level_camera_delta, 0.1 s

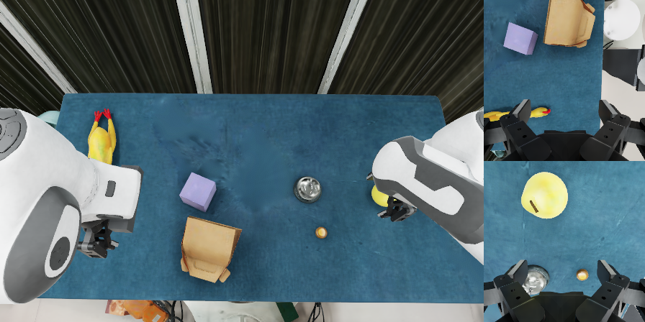R 322 757 224, -19 98 -4, 13 -1 -99, 85. L -228 581 131, -1 100 0, -6 0 -100, 85. Camera 890, 0 92 38, 100 0 0

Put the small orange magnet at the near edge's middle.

R458502462498491511499
